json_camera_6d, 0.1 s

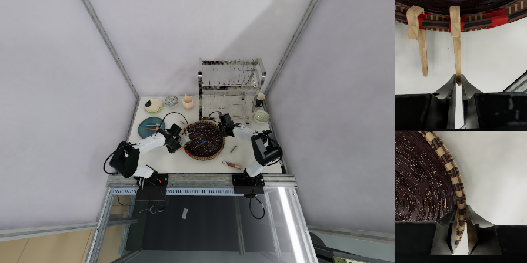R 190 19 1063, -8 -3 100, 98 -19 7, 14. L -164 138 1000, 23 40 89, 44 77 -46, 7. Camera 979, -2 -50 -87
{"right": {"position": [0.190, 0.019, 1.063], "rotation": [-0.190, -0.981, -0.042, 0.979, -0.192, 0.071], "gripper": 0.014}, "left": {"position": [-0.164, 0.138, 1.000], "rotation": [0.867, -0.498, 0.005, 0.444, 0.768, -0.462], "gripper": 0.007}}

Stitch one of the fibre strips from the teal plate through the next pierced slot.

{"right": {"position": [0.192, 0.022, 1.063], "rotation": [-0.199, -0.980, -0.022, 0.978, -0.200, 0.058], "gripper": 0.000}, "left": {"position": [-0.178, 0.146, 0.996], "rotation": [0.871, -0.491, 0.027, 0.446, 0.765, -0.465], "gripper": 0.000}}
